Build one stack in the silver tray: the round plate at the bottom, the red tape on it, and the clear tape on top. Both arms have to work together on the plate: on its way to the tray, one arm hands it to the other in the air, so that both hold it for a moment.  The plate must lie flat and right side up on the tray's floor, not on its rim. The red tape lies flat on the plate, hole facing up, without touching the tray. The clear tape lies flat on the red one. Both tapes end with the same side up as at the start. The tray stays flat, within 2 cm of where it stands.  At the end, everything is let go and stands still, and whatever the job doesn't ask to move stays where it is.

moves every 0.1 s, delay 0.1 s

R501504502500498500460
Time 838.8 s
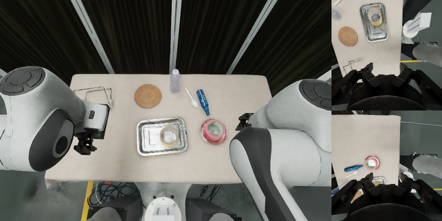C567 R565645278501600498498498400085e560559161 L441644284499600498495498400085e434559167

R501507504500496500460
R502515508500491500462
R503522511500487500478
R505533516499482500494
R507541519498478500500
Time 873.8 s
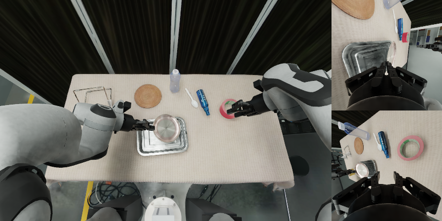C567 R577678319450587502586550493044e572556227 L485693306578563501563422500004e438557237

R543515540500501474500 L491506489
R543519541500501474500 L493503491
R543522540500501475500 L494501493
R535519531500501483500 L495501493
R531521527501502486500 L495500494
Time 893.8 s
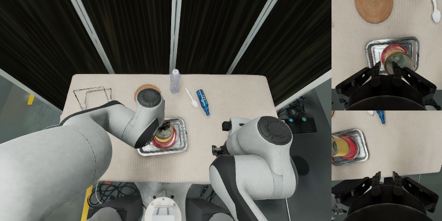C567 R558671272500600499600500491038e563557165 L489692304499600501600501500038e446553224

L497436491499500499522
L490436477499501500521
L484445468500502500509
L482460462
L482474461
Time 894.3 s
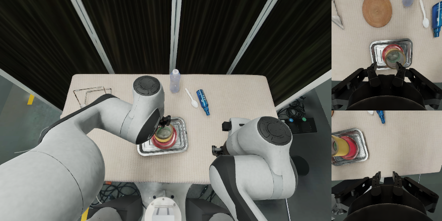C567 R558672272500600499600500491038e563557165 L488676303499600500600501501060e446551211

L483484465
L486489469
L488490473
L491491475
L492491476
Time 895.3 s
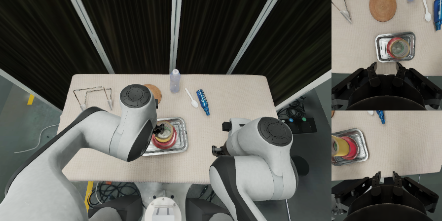C567 R558671272500600500600500491038e563557164 L482669292498600500600502501060e445551194

L496494484
L497495485
L498496485499501498500
L498496486499501497500
L498496488
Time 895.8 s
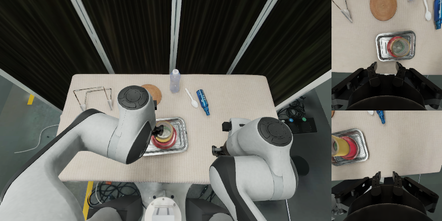C567 R558671272500600500600500491038e563557164 L481669291499600500600501501060e445552191

L498496492
L498496495
L500498498
hold
L502501502
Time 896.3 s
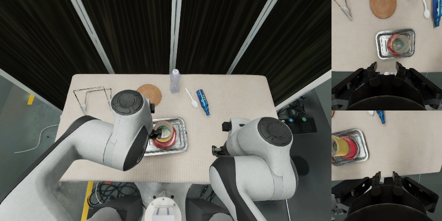C567 R558671272500600500600500491038e563557164 L480667288500600501600500500060e445553186

L502502502
L502502502
L502502502
L502502502
L502502502
L502502502
L502502502
L502502502
L502501503
L502500503
L502499503
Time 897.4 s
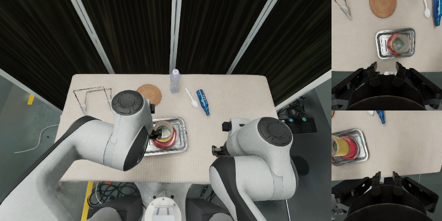C567 R558671272500600500600500491038e563557164 L481668287500600500600500500060e445552186

L501499503
L500499502
hold
hold
hold
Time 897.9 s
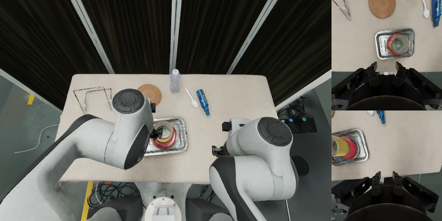C567 R558671272500600500600500491038e563557164 L481668288501600500600499500060e445552187

hold
hold
hold
hold
hold
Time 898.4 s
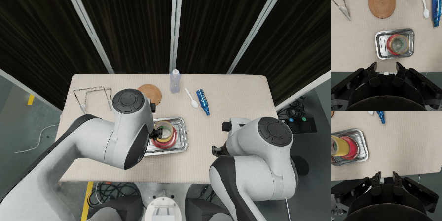C567 R558671272500600500600500491038e563557164 L481668288501600500600499500060e445552187

done
